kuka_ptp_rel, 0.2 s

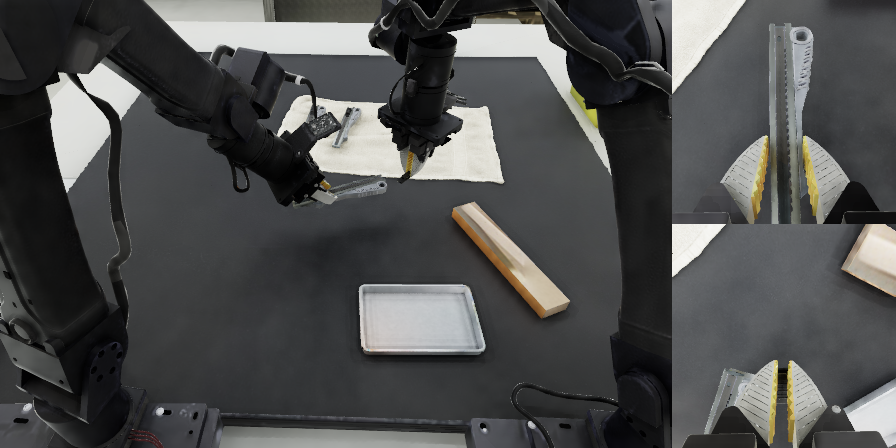R joints 28 123 102 -67 -1 68, 375 -71 102, 2 2 -100, -66 -75 -3, 5. L joints -17 101 49 -5 27 36, 341 57 78, 30 -60 -74, -90 -43 -2, 22. Camera -185 19 509, 73 3 -69, 4 -100 0

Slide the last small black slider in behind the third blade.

R: PTP_REL {A1 -0.74, A2 5.10, A3 8.57, A4 -3.49, A5 0.02, A6 7.76}
R: GRIP(0.0)
L: GRIP(0.0)
